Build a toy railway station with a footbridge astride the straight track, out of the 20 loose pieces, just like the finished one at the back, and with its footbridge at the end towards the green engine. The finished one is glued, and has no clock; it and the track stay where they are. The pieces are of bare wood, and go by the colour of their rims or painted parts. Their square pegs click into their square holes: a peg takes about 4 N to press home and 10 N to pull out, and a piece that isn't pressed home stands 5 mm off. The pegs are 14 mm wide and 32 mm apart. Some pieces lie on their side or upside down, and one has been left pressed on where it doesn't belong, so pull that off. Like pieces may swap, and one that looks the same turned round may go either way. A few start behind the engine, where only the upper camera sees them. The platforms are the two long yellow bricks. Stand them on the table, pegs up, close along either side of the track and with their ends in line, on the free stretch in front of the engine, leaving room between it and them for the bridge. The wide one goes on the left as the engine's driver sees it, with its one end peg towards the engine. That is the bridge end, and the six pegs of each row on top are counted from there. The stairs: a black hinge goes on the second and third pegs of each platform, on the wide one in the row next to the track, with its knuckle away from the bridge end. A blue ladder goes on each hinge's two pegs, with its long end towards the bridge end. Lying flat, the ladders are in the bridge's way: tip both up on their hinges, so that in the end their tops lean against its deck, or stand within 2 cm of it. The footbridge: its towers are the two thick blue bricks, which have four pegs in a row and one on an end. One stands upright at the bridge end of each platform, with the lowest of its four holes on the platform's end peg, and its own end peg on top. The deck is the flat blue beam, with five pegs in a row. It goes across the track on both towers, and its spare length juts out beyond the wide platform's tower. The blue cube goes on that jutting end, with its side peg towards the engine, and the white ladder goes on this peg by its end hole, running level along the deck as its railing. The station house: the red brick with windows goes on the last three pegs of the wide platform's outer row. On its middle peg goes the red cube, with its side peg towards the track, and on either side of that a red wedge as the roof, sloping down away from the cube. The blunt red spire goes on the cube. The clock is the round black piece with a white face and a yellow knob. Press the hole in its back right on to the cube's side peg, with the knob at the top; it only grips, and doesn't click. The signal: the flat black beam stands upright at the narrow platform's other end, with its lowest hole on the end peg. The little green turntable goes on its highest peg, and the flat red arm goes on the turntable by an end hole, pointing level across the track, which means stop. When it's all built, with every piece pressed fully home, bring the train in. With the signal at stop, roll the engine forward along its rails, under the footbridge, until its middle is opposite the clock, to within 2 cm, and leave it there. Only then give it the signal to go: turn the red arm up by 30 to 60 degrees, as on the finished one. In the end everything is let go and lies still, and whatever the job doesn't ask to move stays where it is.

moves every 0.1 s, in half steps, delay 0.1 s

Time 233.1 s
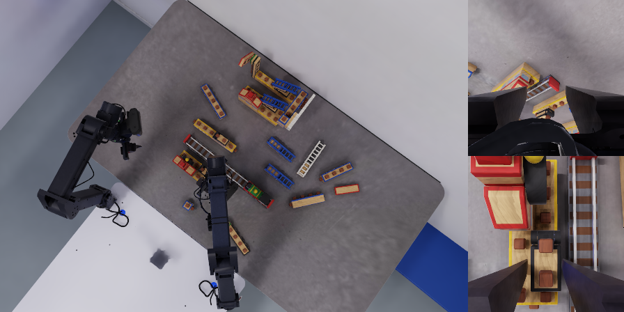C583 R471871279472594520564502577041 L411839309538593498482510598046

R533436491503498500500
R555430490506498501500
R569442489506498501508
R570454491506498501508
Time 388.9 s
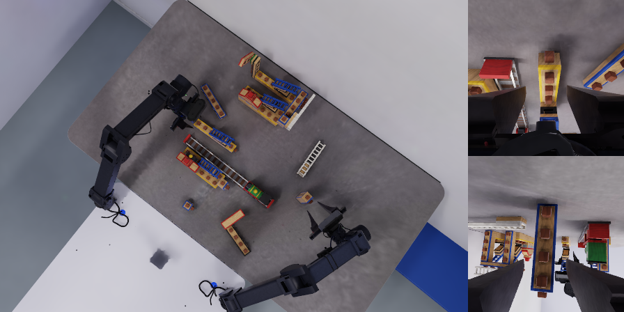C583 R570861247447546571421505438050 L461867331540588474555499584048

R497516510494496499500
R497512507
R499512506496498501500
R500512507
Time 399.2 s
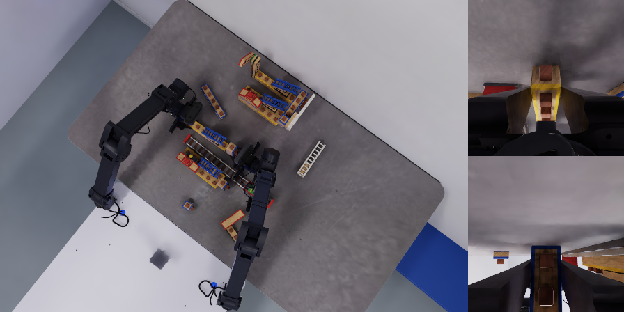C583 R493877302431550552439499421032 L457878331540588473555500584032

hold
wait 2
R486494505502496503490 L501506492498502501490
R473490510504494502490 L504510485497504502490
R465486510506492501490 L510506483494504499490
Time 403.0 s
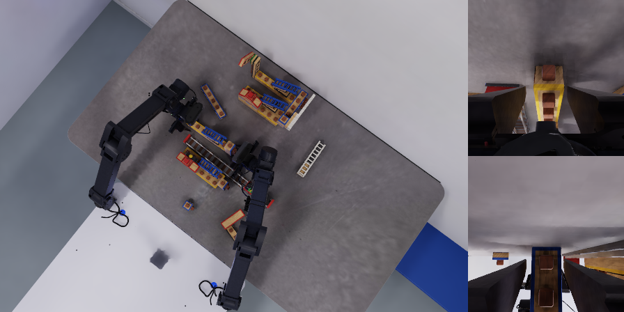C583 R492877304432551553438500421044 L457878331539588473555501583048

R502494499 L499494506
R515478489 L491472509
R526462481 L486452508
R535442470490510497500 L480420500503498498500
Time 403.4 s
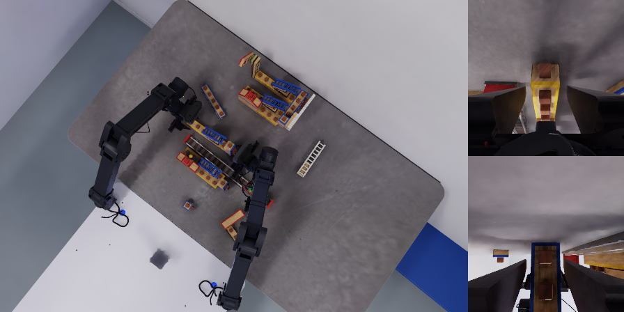C583 R493874303432550553438499421044 L457876332540588473555501584048

R540436463482522496500 L479394491509496491500
R533448466479526495500 L484394485512496489500
R527464473481526494500 L485412483511496487500
R524476475479526495500 L487426482509496489500
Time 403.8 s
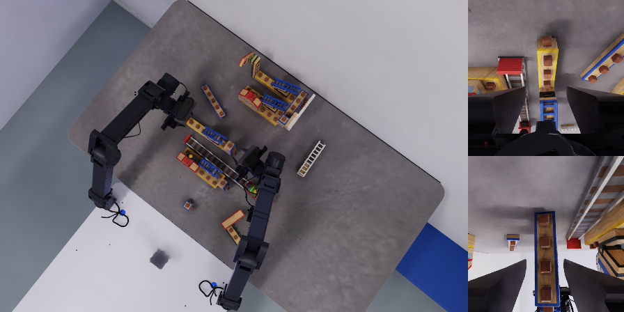C583 R500862297439556557430495429044 L454858331545587479553493585048

R517486483485518496500 L490448490507496493500
R520480483488518497500 L494444492509496489500
R524476478488522497500 L493436490511496485500
R527468476486528495500 L494418492516494481500
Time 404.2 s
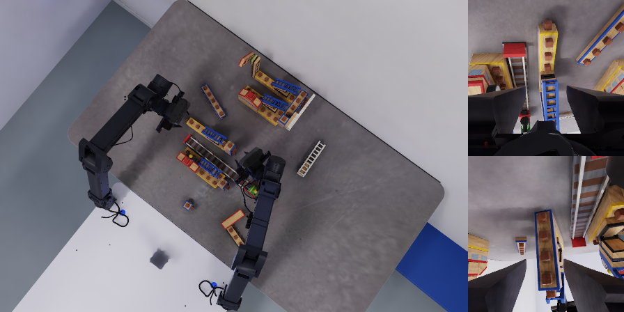C583 R503858294447562558422491439044 L452847329551585485551485585048

R519476486490520497500 L498442497512496486500
R525470470489524495500 L501442502513494481500
R534460448485534493500 L502430506517492473500
R537450436490532490500 L507422513520494466500
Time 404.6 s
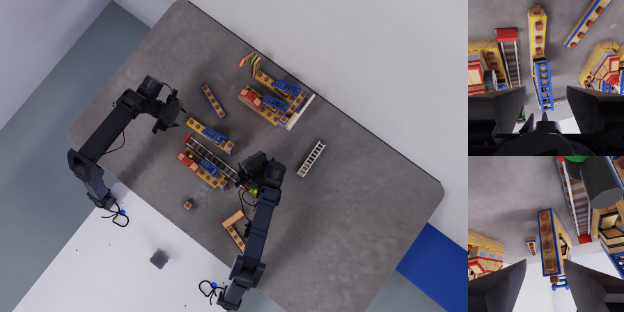C583 R506851289457567561413489451044 L451835329561579493545472585048

R533458437496524488500 L513436515516498468500
R528474433495520486500 L513456515512498472500
R520486456496514491500 L509470509507498483500
R518488453500506490500 L520500498498500497500
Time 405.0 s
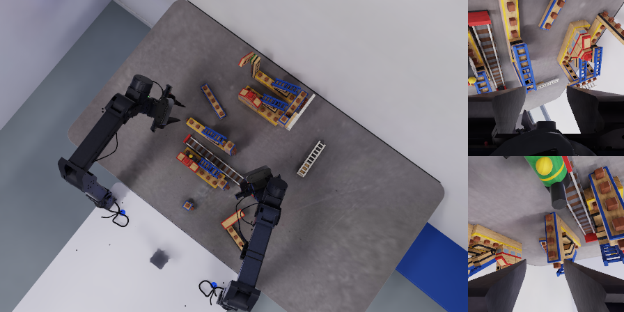C583 R511843277471571565407494464044 L452825331574567501537457582048

R517494438501502487500 L535534487489504508500
R520486426504502482500 L544552483482504513500
R515486452504500485500 L527538490488502511500
R519492454504502485500 L521534492491500514500
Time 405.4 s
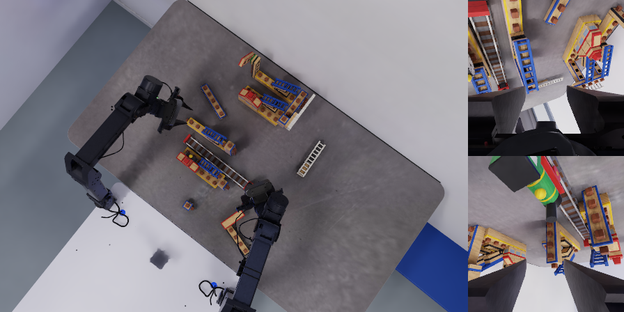C583 R513840266477571566406500467044 L459831329572569494541465584048

R522498442505502484500 L523542488490502520500
R527492428508504480500 L529558482485502523500
R522490455505502484500 L518542487490502517500
R524494455505506484500 L517538490493502517500
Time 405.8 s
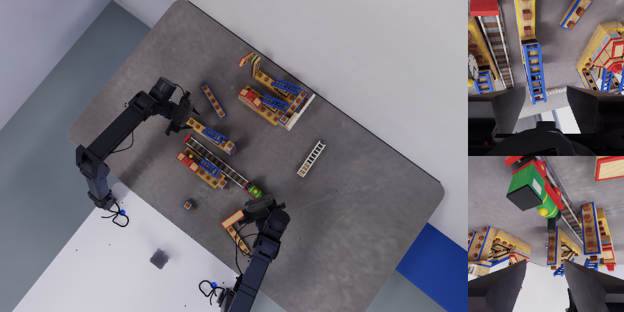C583 R516839255484571569406509469044 L464839326564575486546476586048

R529500442507508483500 L523544488492502520500
R535494430508510480500 L528560480489504525500
R527492456507506483500 L515544487492502520500
R527496456504510482500 L516542488494502519500
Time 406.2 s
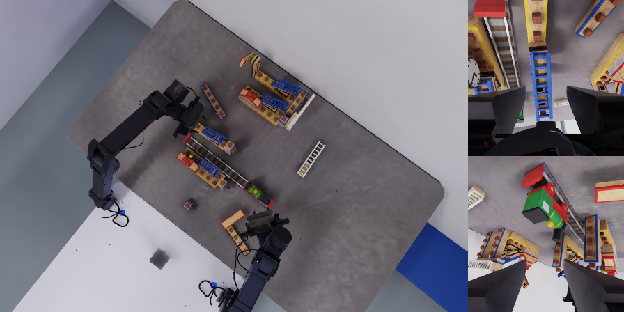C583 R521838244494569572405519474044 L468848323555581479551488585048

R533498444506514481500 L522548486495504521500
R542496432508518477500 L529564479493506525500
R529494459507512483500 L514546485496504518500
R529496459505514484500 L502518496499500508500
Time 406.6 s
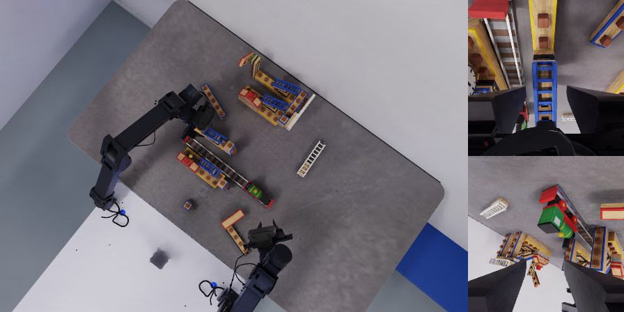C583 R526838233507566575406529483044 L473858320544586474554498584048

R537498446506518481500 L498500504
R539496442506520478500 L498498504
R535496450505520479500
R531496458504518482500
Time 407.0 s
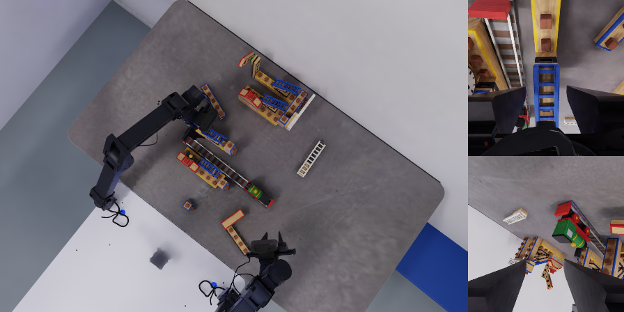C583 R531838224521562576408538494044 L473859320542586473554499584048

R527496463502516486500
R523494471502512486500
R518494480502510489500
R514496482501508492500
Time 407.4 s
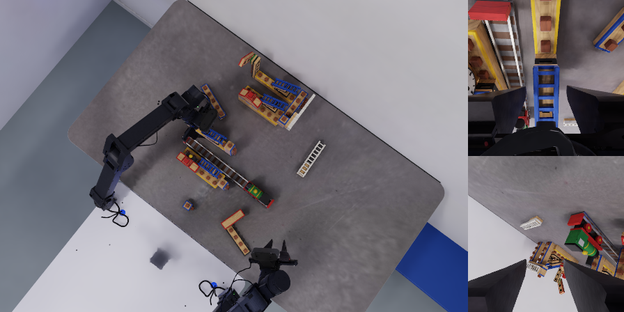C583 R535838217532559575411544503044 L473859320542587474554499584048

R514496482501508492500
R513496483501508492500
R512496486501506492500
R514494485500506493500
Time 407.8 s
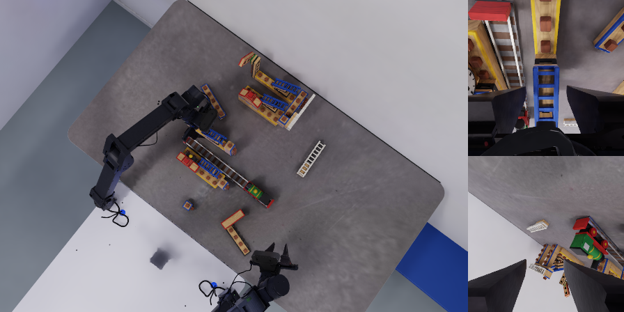C583 R537838215537557574412547508044 L473859320542587474554499584048

R514494485500506493500
R507496490500504493500
R504498495
R503496498
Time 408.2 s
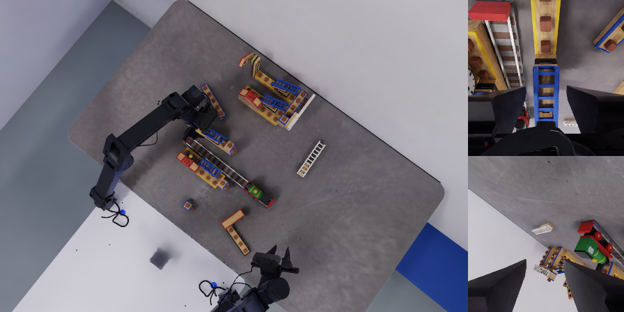C583 R538838213540556572413549510044 L473859320542587474554499584048

R504494499
R504496499
R504494499
R503496498
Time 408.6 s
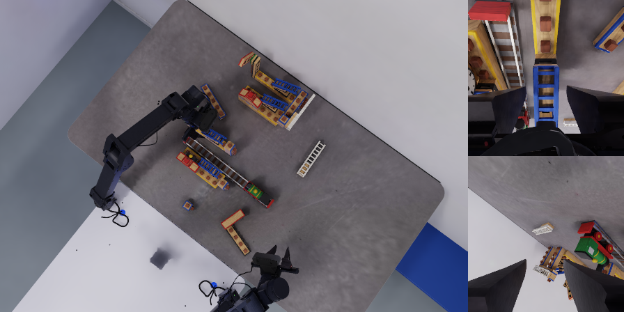C583 R539838212541556572414550510044 L473859320542587474554499584048

hold
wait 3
L506520495500502503500
L514534492
L517544490
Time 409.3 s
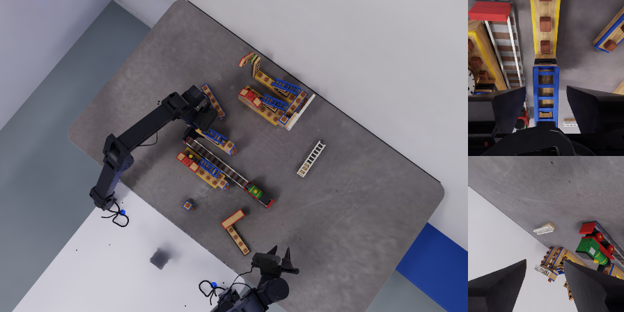C583 R539837212541555572414551510044 L474860320542587474554499584048

L515544489498502504500
L510534493
L507528493
L508524494
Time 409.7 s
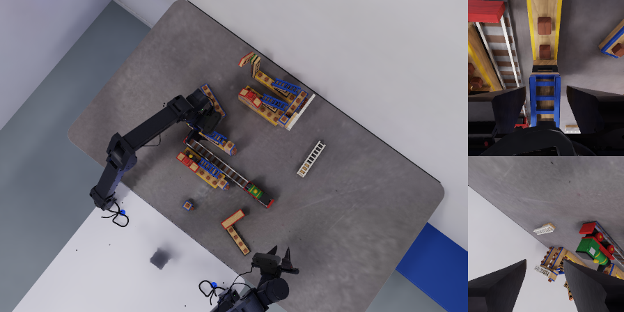C583 R539837212541555572414551510044 L476865319540588474555500584048

L505526494
L505528494
L505528494
L507528493
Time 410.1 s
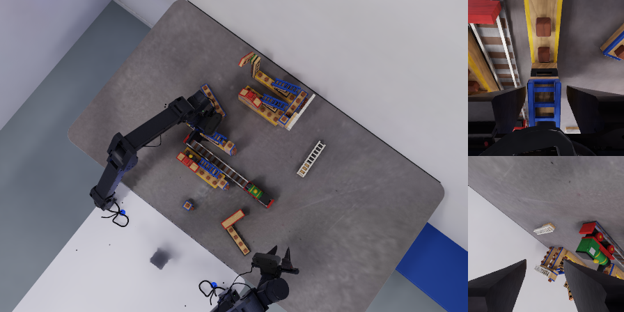C583 R539837212541555572414551510044 L476868318541588474555500584048

L505522494
L503516493500502503460
L501514494500502503460
L501512494498500501465
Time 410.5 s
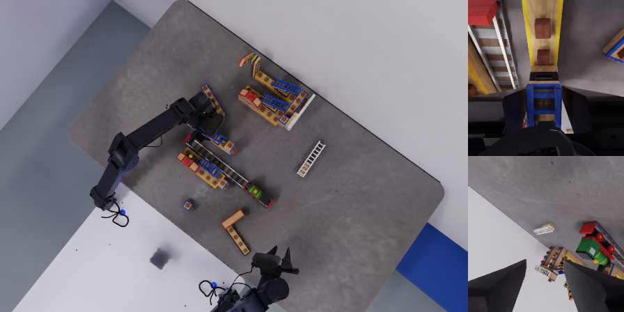C583 R539837212541555572414551510044 L477870318540588474555500584034

L502512496498500501470
L502512496498502501470
L502512496498500501470
L502510496
L500510497
L502508499
L502510499
L502510499
L502508499
L502508499
L500510497
L500510497
L502508499
L502510499
L500510497
L502508499
L503502498
L506496498500502497490
L515498489
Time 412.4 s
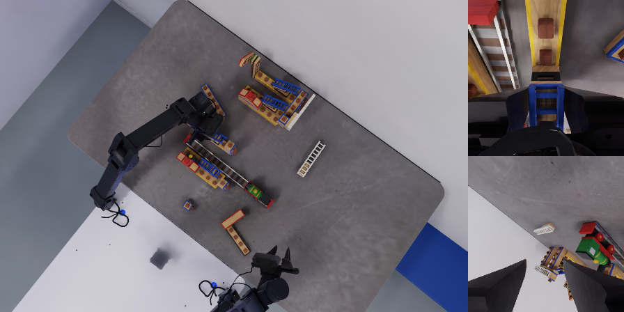C583 R539837212541555572414551510044 L477870318540588474555500584031

L524498482
L532498476499504498490
L535498467
L534498465
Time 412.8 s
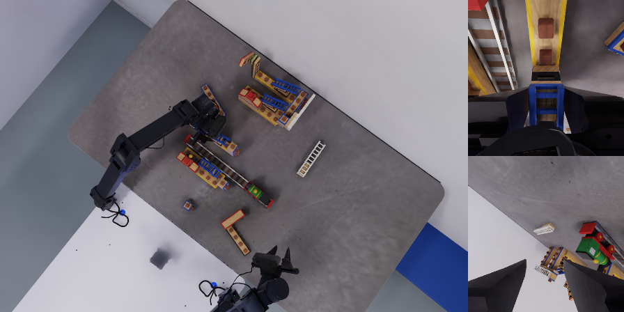C583 R539837212541555572414551510044 L480870316540588474555499583031

L533498464497504500490
L533498464497506500490
L533496464497506500490
L520498463
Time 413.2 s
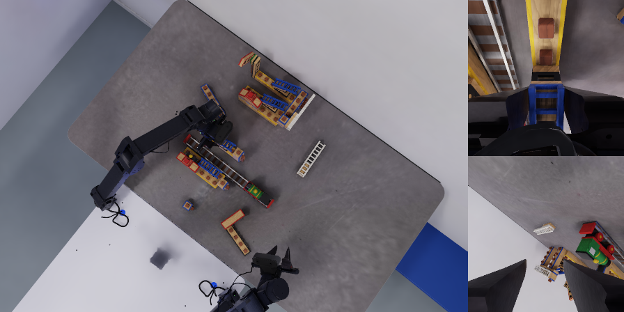C583 R539837212541555572414551510044 L486870311540588474557499582032

L509498461
L502498469
L496498468
L490498470
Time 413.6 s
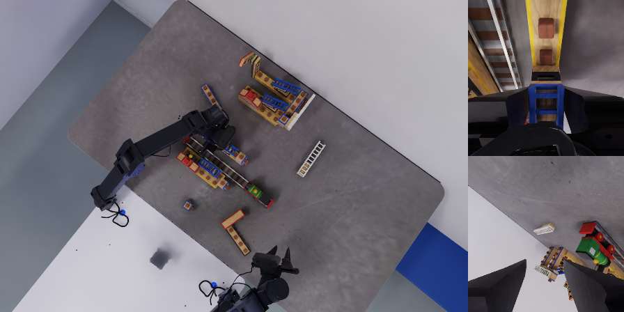C583 R539837212541555572414551510044 L488869308540588474558497582032

L488498469494502502490
L488500474494502502490
L489500478492502503490
L491498481492502503490
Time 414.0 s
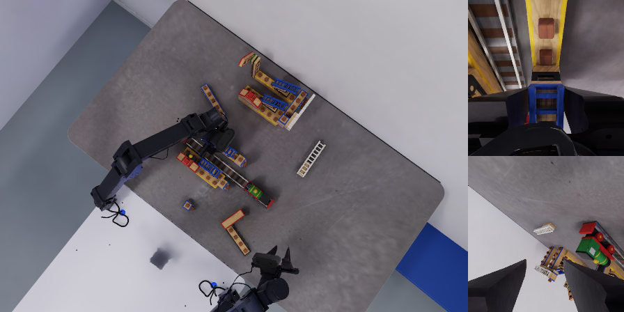C583 R539837212541555572414551510044 L488869306542588475558496582031

L489504481494502505490
L486510481492502506490
L486512481493502507490
L487510482493502507490
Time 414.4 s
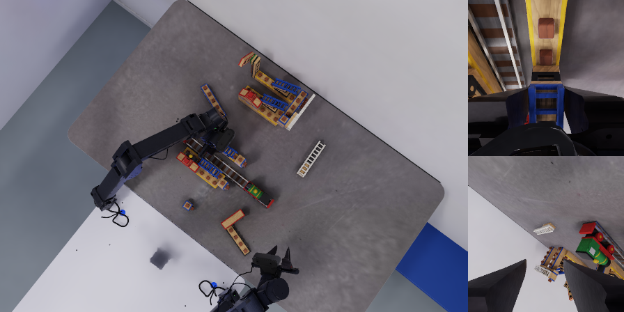C583 R539837212541555572414551510044 L488869306542587475558495582031

L487510482493502507490
L487510482493502507490
L487510482493502507490
L487510482493502507490
L487510482493502507490
L487510482492502506490
L487510482492502506490
L487508482492502506490
L487510482492500506490
L487510482493500507490
L488510484493502507490
L488510484493502507490
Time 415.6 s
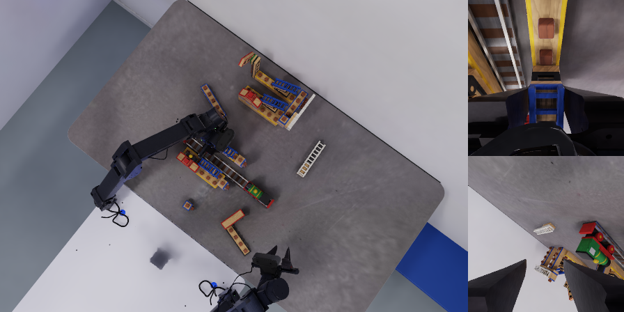C583 R539837212541555572414551510044 L488869306542587476558495582031

L488510484493502507490
L489508485495502506490
L491508487494500505490
L492508489495500504490
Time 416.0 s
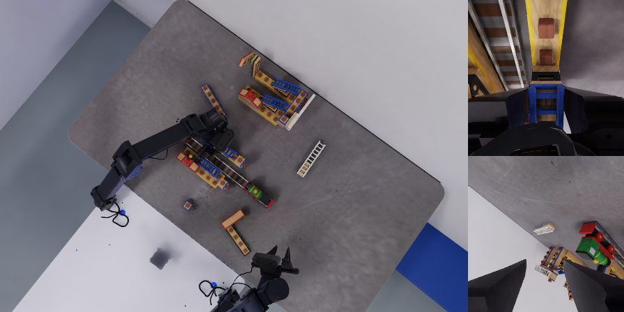C583 R539837212541555572414551510044 L488869305541587474558496581031

L492508489495500504490
L492508489496500505490
L493508490495500506490
L493508490495500506490
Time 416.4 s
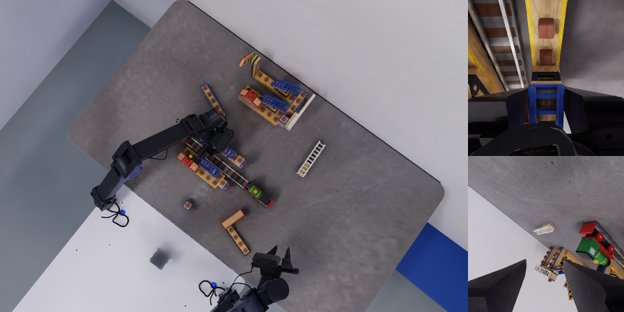C583 R539837212541555572414551510044 L487869305541587475558496581031

L493508490496500505490
L493506493
L493506493
L494506492
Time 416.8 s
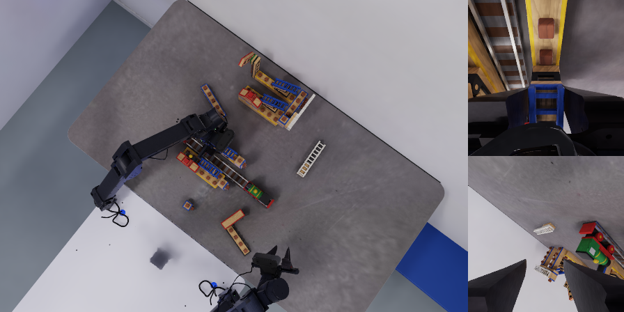C583 R539837212541555572414551510044 L487869305541587474558497581031

L494506492
L493506493
L493506493
L493506493
L493508493
L494508492
L494506492
L498504497498500501490
L500500500500500500490
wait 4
L500500500500500500515
L500500500500500500515
L500500500500500500513
L512486516505498494500
